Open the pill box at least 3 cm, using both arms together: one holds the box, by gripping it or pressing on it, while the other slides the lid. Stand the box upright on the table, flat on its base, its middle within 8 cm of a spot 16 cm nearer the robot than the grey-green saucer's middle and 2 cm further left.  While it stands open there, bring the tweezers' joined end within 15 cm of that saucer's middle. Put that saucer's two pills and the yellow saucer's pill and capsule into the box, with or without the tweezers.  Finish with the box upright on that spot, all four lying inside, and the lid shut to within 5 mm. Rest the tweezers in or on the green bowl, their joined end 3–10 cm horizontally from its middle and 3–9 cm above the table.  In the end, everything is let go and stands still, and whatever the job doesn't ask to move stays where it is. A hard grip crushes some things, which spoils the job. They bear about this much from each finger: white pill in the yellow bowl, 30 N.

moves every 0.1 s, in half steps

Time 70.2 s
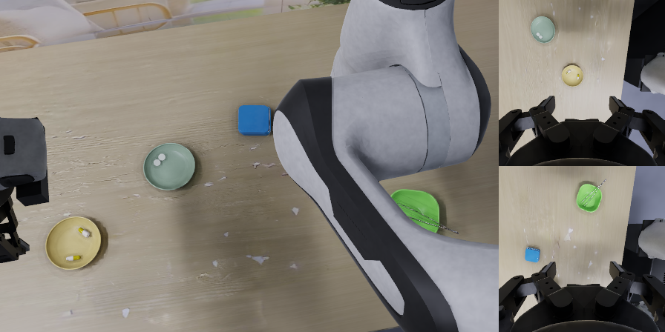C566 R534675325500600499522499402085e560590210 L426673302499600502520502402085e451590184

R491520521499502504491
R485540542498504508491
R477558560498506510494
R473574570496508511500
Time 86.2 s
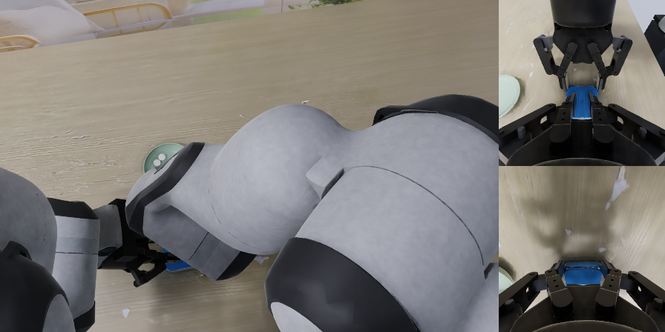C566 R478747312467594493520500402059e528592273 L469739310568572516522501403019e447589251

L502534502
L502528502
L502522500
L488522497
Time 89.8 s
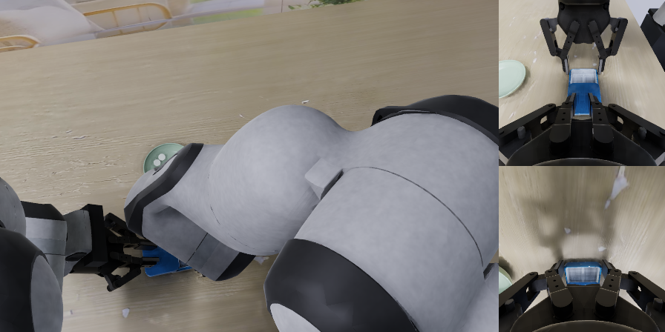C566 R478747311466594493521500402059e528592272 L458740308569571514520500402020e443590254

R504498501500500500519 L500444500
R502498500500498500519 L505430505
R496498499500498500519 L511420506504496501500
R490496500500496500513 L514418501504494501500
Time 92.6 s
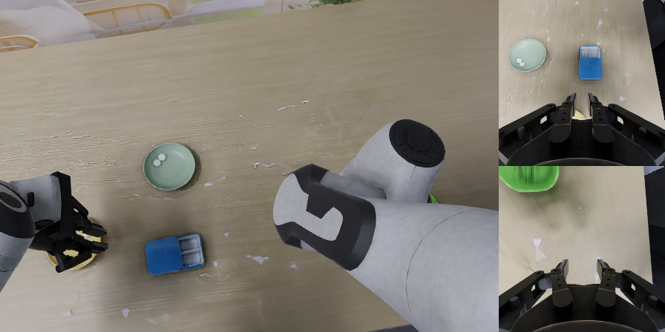C566 R535726314481598499481496402042e549583233 L438725309547588508520498402020e436583229

R574490506500518492479e482504478 L491480514504496509500
R589488507498522489488 L488480516504496511500
R568490506500516492500 L495480513502496509500
R570490507500516492500 L493480515502496509500
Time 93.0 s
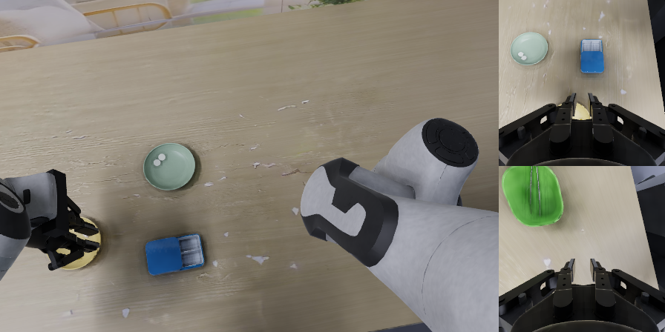C566 R545726315484599500472496404025e547583231 L435725310543590507520498402020e436583229

R572490505498518489500 L490480516502496509500
R587490506498522489500 L486482517504498511500
R566492506498516491500 L493482515504498509500
R570492509498516491500 L493484515504496509500
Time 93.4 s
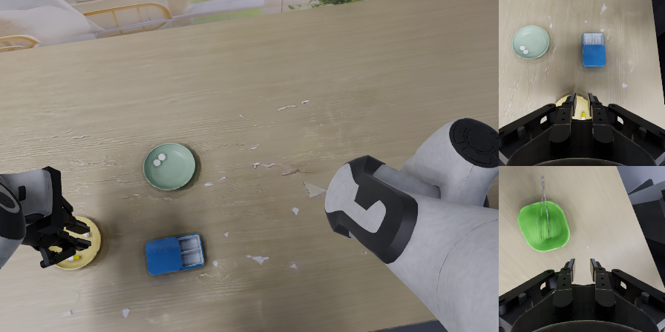C566 R558725314489599501462497407025e545583231 L431724310539592506520498402020e436583229

R575490512498518491500 L490484516502496511500
R589488515498522489500 L486484517501496513500
R568488517499516494500 L492484517502496509500
R572490517499518494500 L492486517504496509500
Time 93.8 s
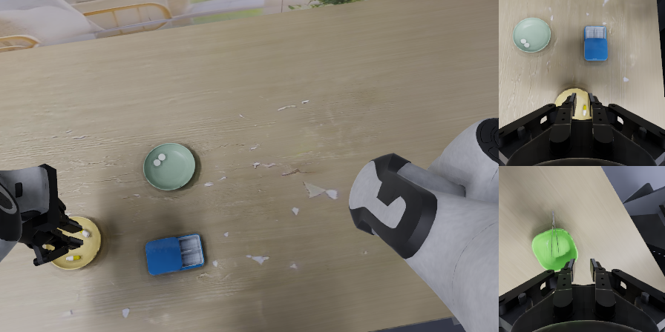C566 R568724314494600501454498411025e544583232 L428724311536593505521498402020e436583229

R574492518497518493500 L490488516504498511500
R582492518497520493500 L488488516502498511500
R572496519497516493500 L490488516502498511500
R563504520497512497500 L492488519502496509500
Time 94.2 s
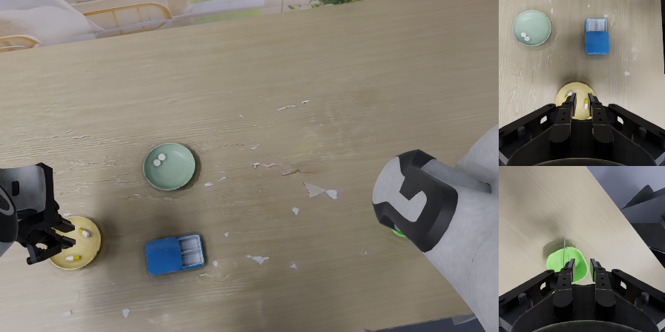C566 R578723314498600502446500416025e543583233 L425724311532595505520498402020e436583229

R551512519497508497500 L494488519502496509500
R544516522496506499500 L496488518502496509500
R540518523498506500500 L498488518505498507500
R536518524 L503488517505498507500
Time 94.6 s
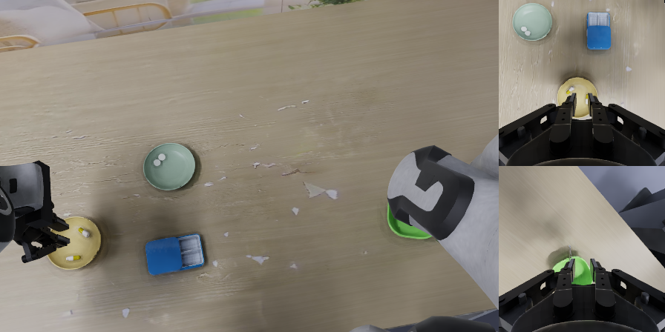C566 R584724314499600500443499418025e545583238 L423724312529596504520498402020e436583230

R534516524 L503488517505498505500
R532516523500502498500 L504488517503496505500
R532514523 L504488517503496505500
R532514523503502497500 L503488517503496507500
